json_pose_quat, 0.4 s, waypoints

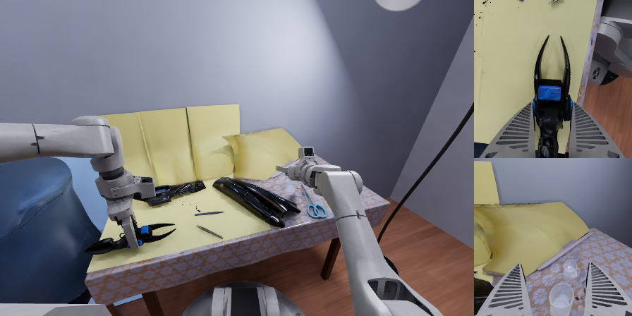R 517 -222 126, 91 3 -42, 2 -100 -3, 119. L 201 364 54, -1 1 -100, -91 -42 0, 69. Base. Camera -241 24 571, 89 0 -46, 0 -100 0
{"right": {"position": [0.517, -0.222, 0.126], "rotation": [0.016, -0.843, 0.000, -0.538], "gripper": 0.119}, "left": {"position": [0.201, 0.364, 0.054], "rotation": [0.003, -0.844, 0.537, 0.006], "gripper": 0.069}, "base": [0.000, 0.000, 0.000]}

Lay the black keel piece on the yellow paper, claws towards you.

{"left": {"position": [0.199, 0.376, 0.049], "rotation": [-0.005, -0.762, 0.647, 0.011], "gripper": 0.063}}
